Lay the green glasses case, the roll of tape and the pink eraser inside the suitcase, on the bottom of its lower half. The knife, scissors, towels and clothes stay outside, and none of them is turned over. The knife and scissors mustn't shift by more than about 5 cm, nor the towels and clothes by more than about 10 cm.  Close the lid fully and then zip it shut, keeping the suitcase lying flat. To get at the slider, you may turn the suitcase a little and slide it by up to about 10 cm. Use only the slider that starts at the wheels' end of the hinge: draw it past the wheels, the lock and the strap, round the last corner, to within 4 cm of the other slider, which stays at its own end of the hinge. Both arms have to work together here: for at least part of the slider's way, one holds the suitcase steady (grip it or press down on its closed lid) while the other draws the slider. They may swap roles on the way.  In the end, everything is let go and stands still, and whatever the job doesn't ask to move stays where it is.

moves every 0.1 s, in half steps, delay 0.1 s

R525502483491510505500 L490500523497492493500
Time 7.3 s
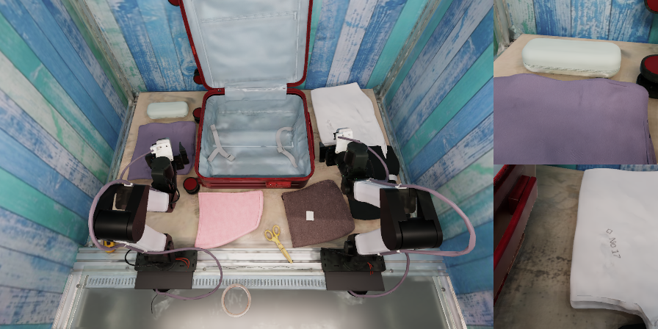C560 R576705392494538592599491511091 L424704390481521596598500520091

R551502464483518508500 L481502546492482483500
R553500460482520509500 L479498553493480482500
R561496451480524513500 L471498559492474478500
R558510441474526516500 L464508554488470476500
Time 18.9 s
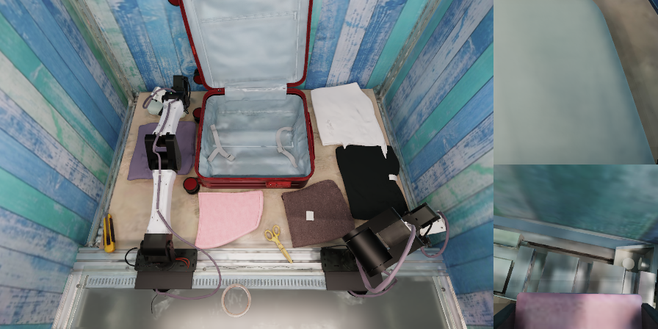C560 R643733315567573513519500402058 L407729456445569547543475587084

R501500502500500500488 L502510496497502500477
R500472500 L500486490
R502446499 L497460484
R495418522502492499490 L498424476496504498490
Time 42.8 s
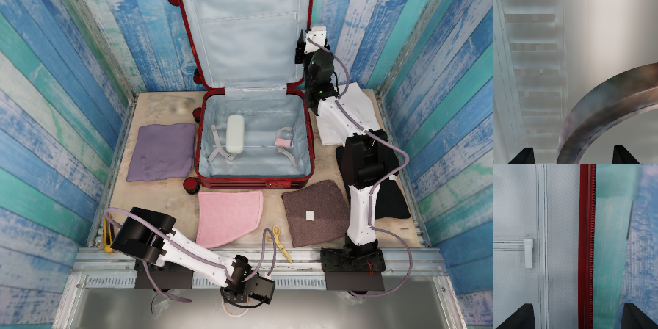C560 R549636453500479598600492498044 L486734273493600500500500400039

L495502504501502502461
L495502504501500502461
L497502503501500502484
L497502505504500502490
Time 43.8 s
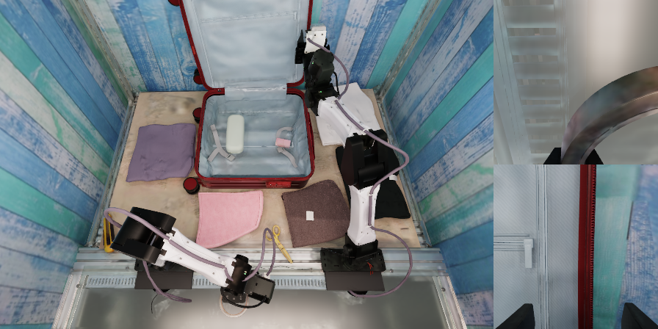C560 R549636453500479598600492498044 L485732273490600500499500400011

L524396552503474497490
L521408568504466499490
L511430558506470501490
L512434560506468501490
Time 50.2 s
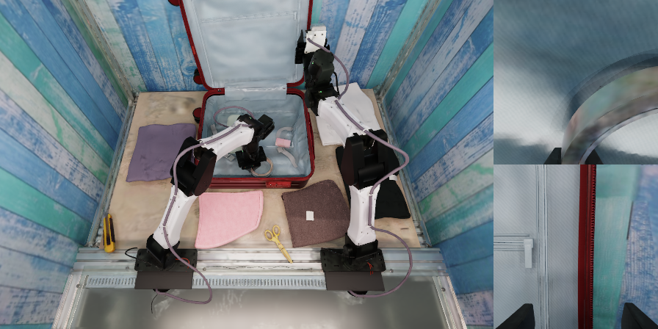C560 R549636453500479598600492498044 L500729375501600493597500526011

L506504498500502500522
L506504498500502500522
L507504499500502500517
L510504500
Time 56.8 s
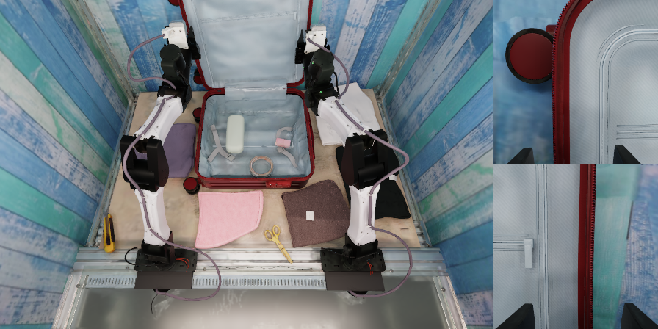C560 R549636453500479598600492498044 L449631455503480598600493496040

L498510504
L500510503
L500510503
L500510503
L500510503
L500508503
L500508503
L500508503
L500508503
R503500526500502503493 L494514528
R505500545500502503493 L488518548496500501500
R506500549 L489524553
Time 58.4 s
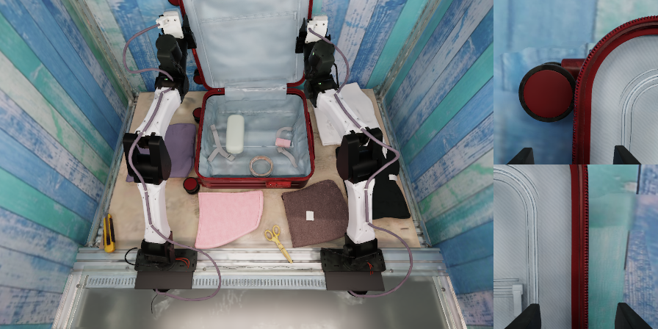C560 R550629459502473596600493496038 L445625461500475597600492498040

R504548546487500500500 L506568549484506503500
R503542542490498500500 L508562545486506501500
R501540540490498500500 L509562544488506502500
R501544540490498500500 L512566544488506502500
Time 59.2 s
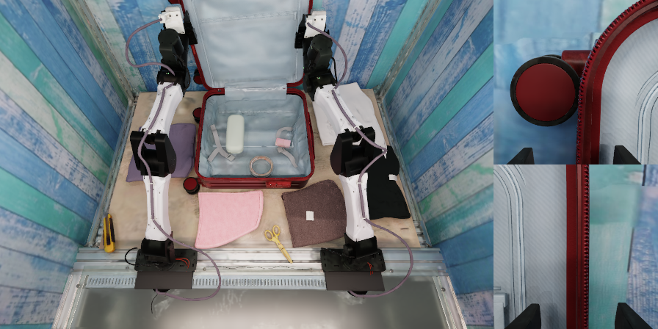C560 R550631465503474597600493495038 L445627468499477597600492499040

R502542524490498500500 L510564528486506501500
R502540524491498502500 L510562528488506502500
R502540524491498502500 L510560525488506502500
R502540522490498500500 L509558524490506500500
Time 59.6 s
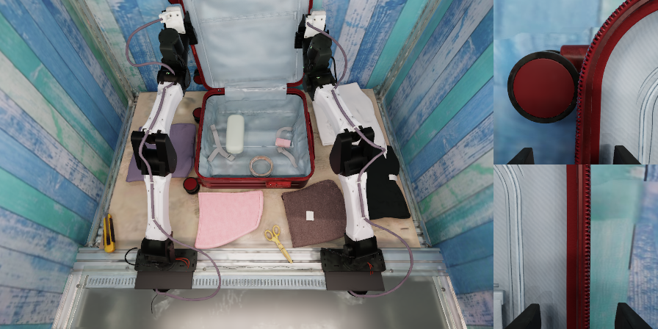C560 R550632466503475597600493495038 L445629469500478598600493499040

R498532514492498499500 L507540515493504501500
R497512505 L503520507
R495492497 L501506502
R496486495
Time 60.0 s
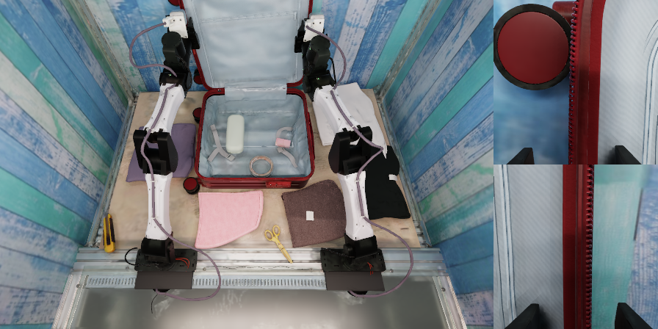C560 R551638469503480598600493495038 L446635471502482598600493497040

R497486497
R497488497
R499490496
hold
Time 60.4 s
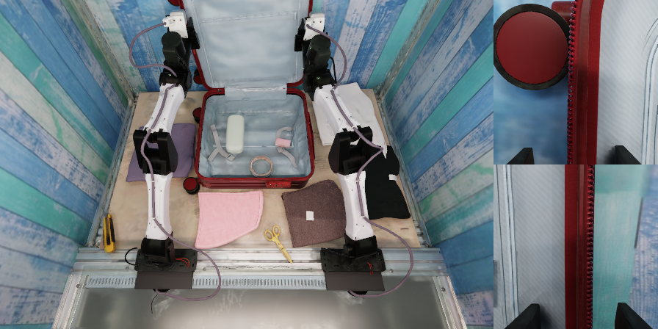C560 R551636469502479598600493496038 L446635471502482598600493496040

hold
hold
hold
L499496498
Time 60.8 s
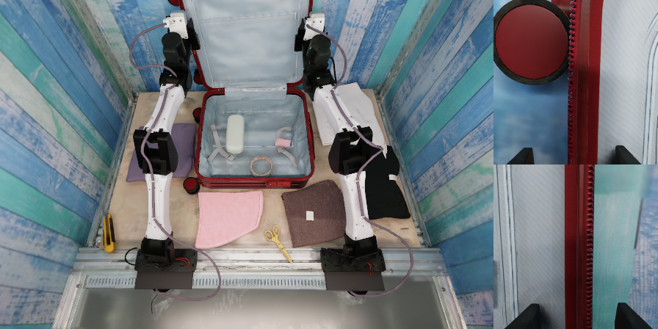C560 R551636469502479598600493496038 L446636472502483598600493497040

L500496497
L499496498
L500492497
L499486496
R499494498 L499488496
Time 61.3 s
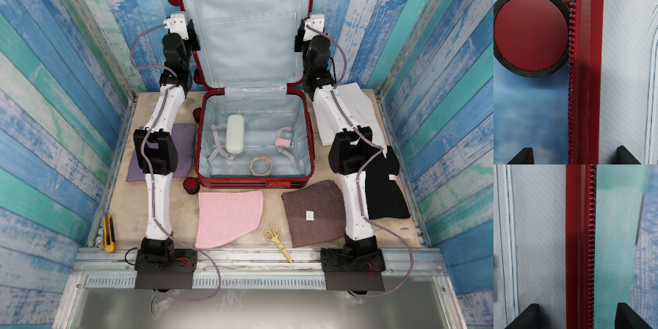C560 R551637469502480598600493496038 L446637472502484599600493497040

R500492497 L500488497
R500492497 L500488497
R500492497 L500490497
R500494497 L500490497
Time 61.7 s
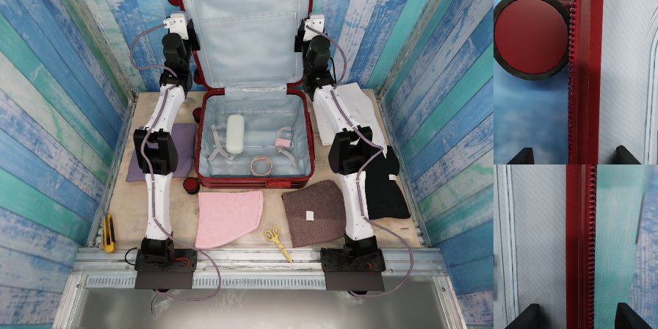C560 R551637469502480598600493496038 L446636472502483599600493497040

R502494499 L500490497
R502496499 L500492497
R502496499500500500462 L500492497500500500460
R499496498501500502462 L500492497500500500460
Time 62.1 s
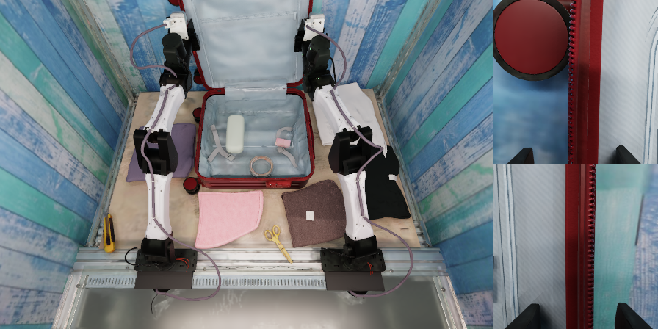C560 R551637469502479598600493496026 L447636472503483598600493496029

R502496499501500502485 L493494498500498500483
R507496499501504502490 L486494498500496503491
R509496498500504500490 L486494498500496503491
R509496498500504500490 L487494500500496503491
R507522505493504498490 L488520504493496503491
R504548512486504496490 L489546512484496505491
R501572517478504495490 L490572516477496506491
R500598523471504493490 L490598523469496507491
R500608510475504492490 L491610508472496507491
R501620494480504491490 L491622492478496508491
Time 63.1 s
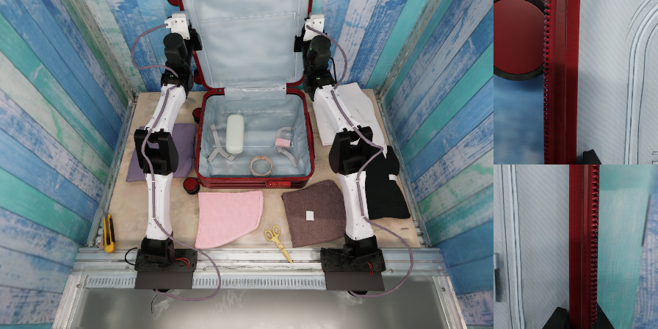C560 R550637469500479598600493499011 L448636471504483598599491494010

R502616480488506489490 L490616478488496507491
R504608479494508489490 L491610473492494506491
R505608481497508490491 L490608475495494507491
R505606481498510491491 L490606475498494507491
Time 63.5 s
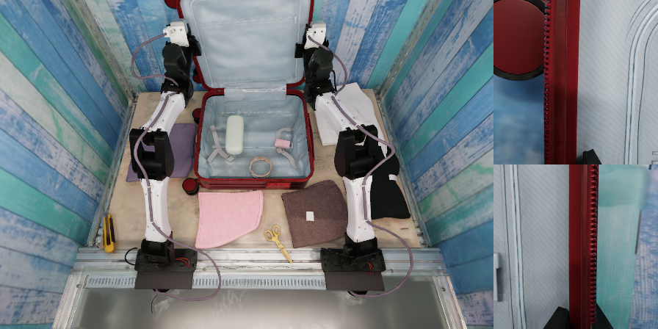C560 R550636461498469595600493500010 L448635464505473596599492492010

R503604485498510491491 L491606479498494507491
R505604491495510491491 L490604485497494505491
R504604499491510492491 L491604492492492506491
R503604510485510491491 L491604505484492505491
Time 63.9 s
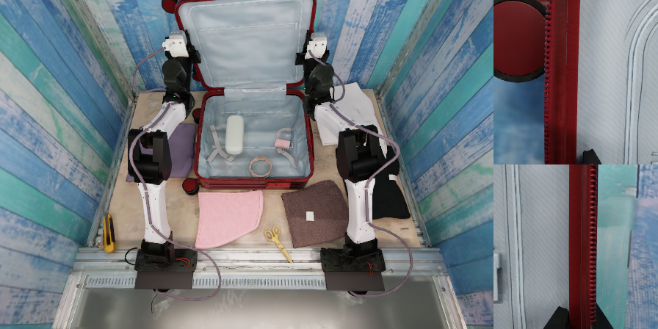C560 R550636453497456590600493500010 L448635456506459591599493491010

R504602515484512493491 L492604509481492505491
R504602517481512492491 L490602510481492505491
R504600515482512494491 L492604509481492505491
R504600515482512494491 L492604509481492505491
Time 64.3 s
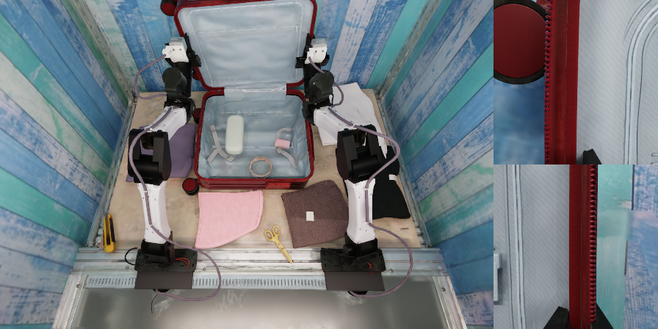C560 R550636450497450587600493499010 L448635453505453588599493490010

R504598515482512494491 L492602509480492503491
R504598517482510494491 L490600510478492505491
R503596523478510495491 L491600518475492504491
R504596527475510494491 L492598522473492504491
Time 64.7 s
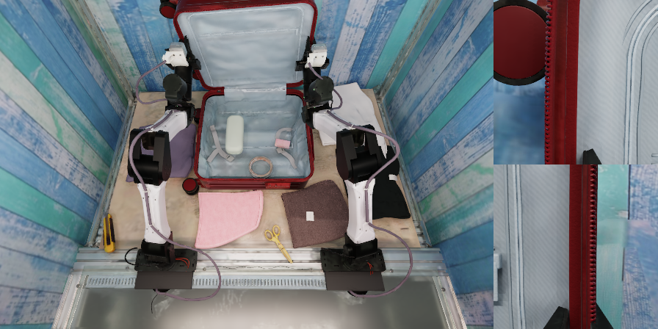C560 R549636447497446584600493499010 L448635450505448585599494490010

R504596533472510494491 L491598528471492505491
R504596533472510494491 L491600528470492504491
R505596535472512494491 L493600529468492505491
R504596533472510494491 L493600529468492505491
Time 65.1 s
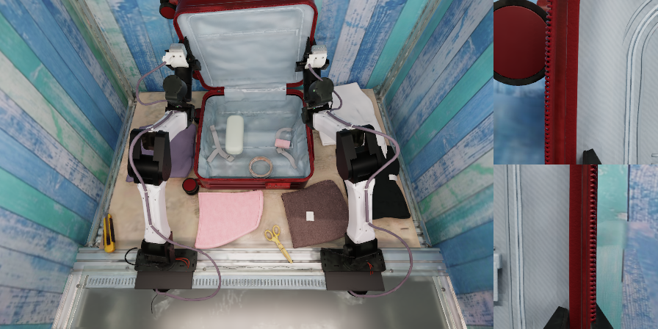C560 R549636446497445583600493499010 L448635449505448585599494490010

R505596535472510494491 L491600530468492505491
R505596535472510494491 L491600530468492505491
R498602522477512493506 L498608520474492506506
R490608510482512494500 L503616510478494505500
R491610495487512493500 L503614495488494504500
R490608488488512494500 L503608487493494503500
R492610483477512493500 L502610483483494504500
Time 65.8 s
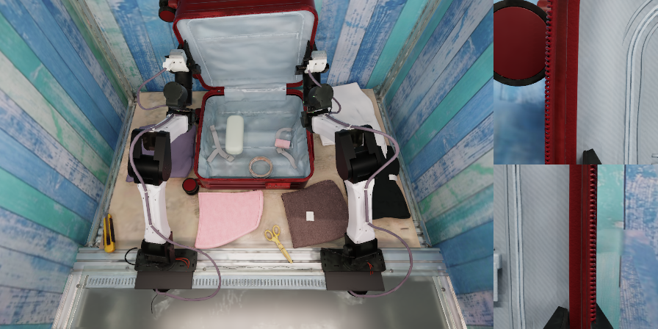C560 R549637442497439580600493498010 L448636445505442581599494489010

R492610481467512494500 L502612480473494504500
R492614481455512492500 L502616480463494504500
R492614483454512494500 L502616480454494506500
R492614486454510494500 L501616482451494506500
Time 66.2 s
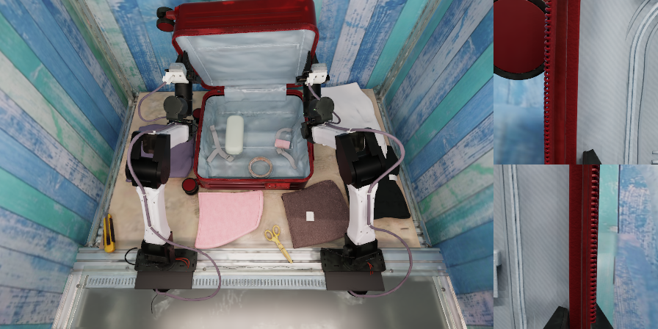C560 R549640433498440580600493497010 L448638436505438579599494489010

R492614486454510494500 L501616482451494506500
R493614485452510495500 L501618482453492505500
R492616483451510493500 L501618479453492505500
R493616482451510493500 L500618477453492505500
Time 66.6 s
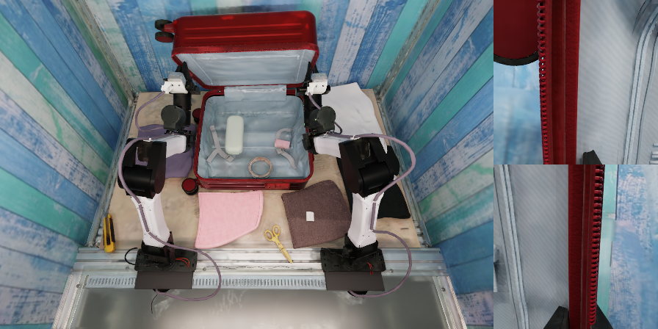C560 R549644425498445584600492497010 L447642428506444583599495490010

R493616482451508493500 L501620476453492505500
R493616482454508494500 L500620474453492505500
R494616479454508494500 L500622474454494504500
R496564483473506499500 L497570477474494500500
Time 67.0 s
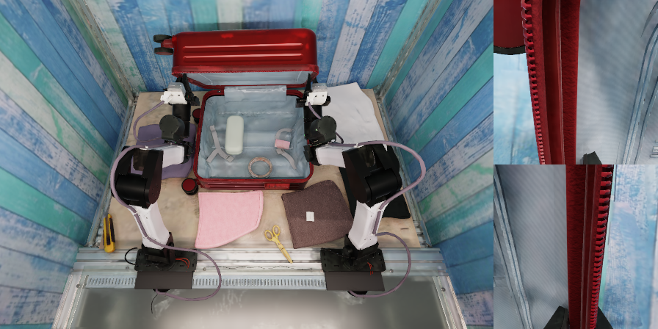C560 R549649417499453588600491496010 L447647420506450587599496491010

R500512484493504503500 L498516478493494495500
R499506496495502504500 L497510490496494495500
R499508496494502502500 L497512493493494495500
R499508496494502502500 L497512493493494495500
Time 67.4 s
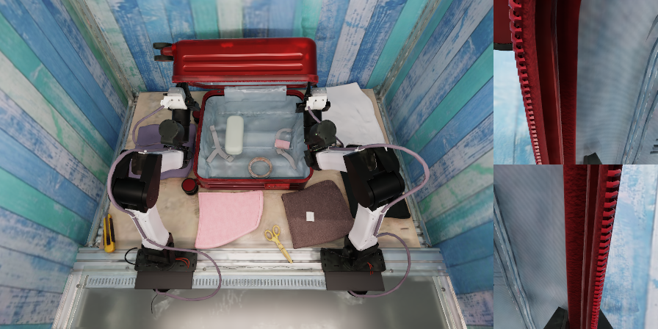C560 R549651415500455589600491495010 L447649418506452588599496491010

R499508496494502502500 L497514493493494495500
R499508496494502502500 L497512493493494495500
R499508496494502502500 L497512493493494495500
R499508496494502502500 L495514494493494495500
R499508498 L492512496495494497500
R500506500 L493512501495496497500
R500506503 L494512502495496497500
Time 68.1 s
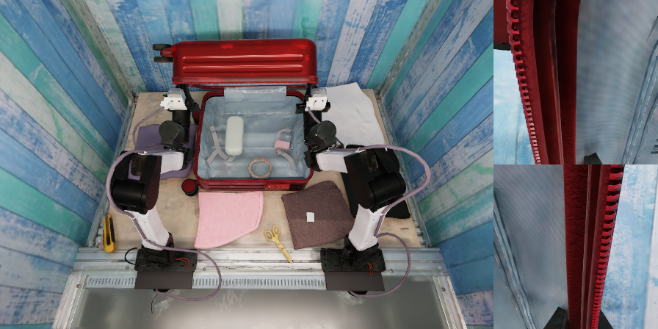C560 R549651414500456590600491495010 L447649417505453588600496492010

R500506503 L494510502495496497500
R500506503 L494510502495496497500
R500506503 L494510502
R500506503 L495510504
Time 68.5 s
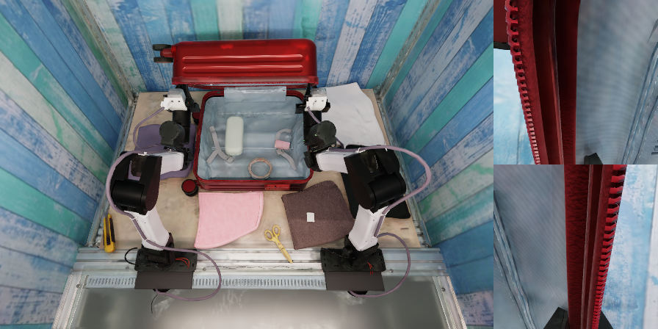C560 R549651414501456590600492495010 L447649416504453588600495493011

R500506503 L495510504
R501506504 L498510504
R500498503503496503504 L501492489505498496500
R500490503507494505500 L504472473512496496500
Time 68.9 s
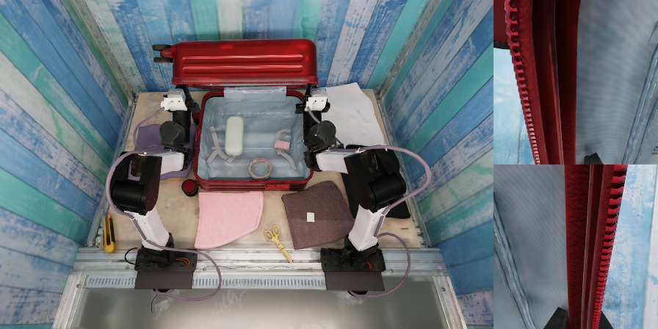C560 R549651414501457590600492495010 L447649416504453588600495493011

R498486507508488504500 L500466459515490496500
R499482511508484504500 L497460448519488495500
R498482517508480504500 L499460444517486496500
R494482518510476502500 L500460443516486497500
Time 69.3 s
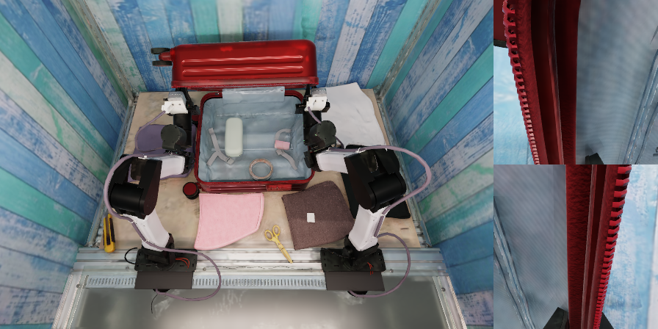C560 R548651414499457590600492497010 L446649413498454589600493499012

R492480522510476502500 L502460442513484497500
R492480525510476502500 L502462445513484497500
R492480522508478504500 L501460456513488497500
R490480523508480504500 L503460462514490499500
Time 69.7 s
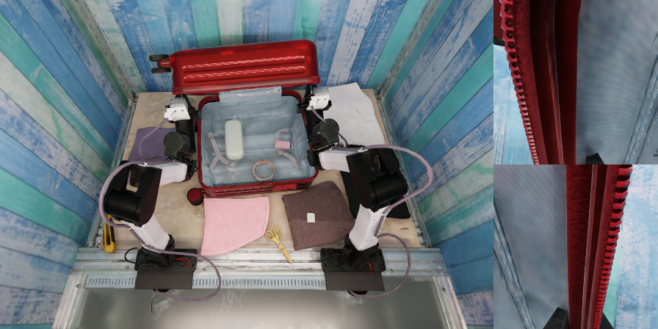C560 R548652416493457590600492505010 L447649406490455589599492507012

R492480522510482502500 L502462465514492499500
R490480523510482502500 L502462465514492499500
R491480520511482504500 L502462468514494499500
R491480520511482504500 L502462468513494500500
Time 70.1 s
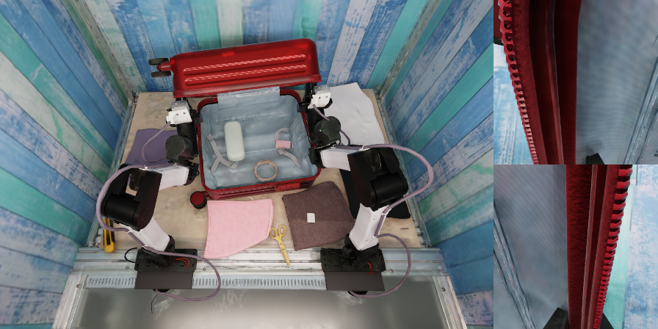C560 R548651417489457590599492509010 L447649403486456589599492512012

R491480520511482504500 L502462468513494500500
R492480519511484504500 L502462468513494500500
R494480515511486504500 L503462475514496499500
R496480514509488505500 L502462480514498499500
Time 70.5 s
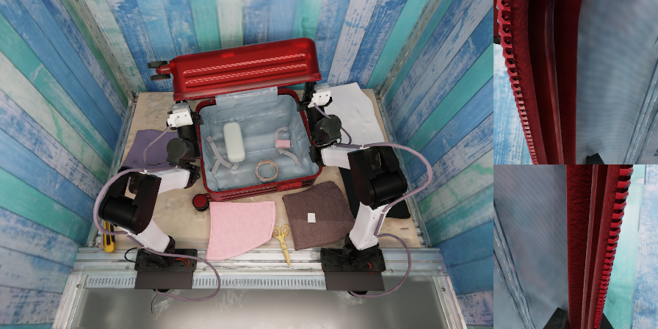C560 R547651418485457589599492513010 L447649401483457588598492515012

R497480513509488505500 L503462485514500499500
R497480513509490505500 L503462485516500500500
R496480508509490505500 L503462485516502500500
R500482503508494504500 L504462486516504500500
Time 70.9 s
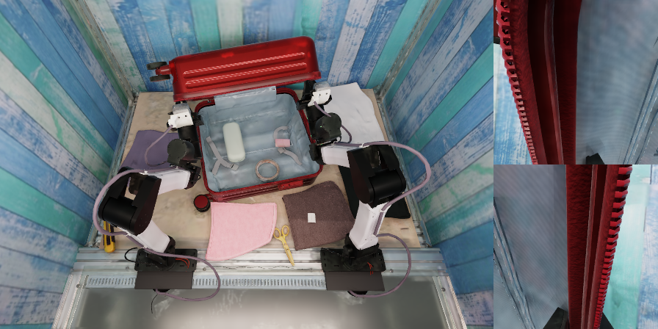C560 R546651420483457589599492515010 L446649400481457588598492518012

R503482497508496504500 L506462488516506500500
R505482496508496504500 L506464488516506500500
R505482496507498505500 L507464487516506500500
R503482495507498505500 L508464488514506499500
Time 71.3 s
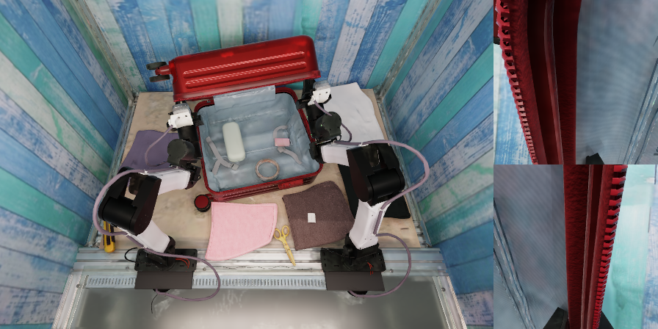C560 R546651421482456588598493517010 L446649400480457588598493518012

R505482493507500505500 L508464488514506499500
R503484495505500503500 L506464488514506499500
R502484493507500502500 L506466488514506499500
R502484493507500502500 L504466489514504499500
R502484493507500502500 L504466489514504499500
R503484495505500503500 L504466489514504499500
R502484493505500503500 L503466487514504499500
R502484493505500503500 L503468487514504499500
R502484493505500503500 L503468487513504497500
R503486495505500503500 L503468487513504497500
R502486493505500503500 L503468487513504497500
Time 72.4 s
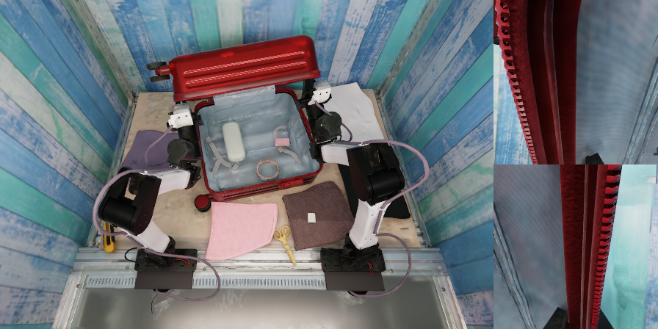C560 R546651421481456588598493518010 L446649400481457588598493518012

R502486493 L501468489513504497500
R501486494 L501470489515502496500
R501486494 L501470489515502496500
R501486494 L498472488513502494500
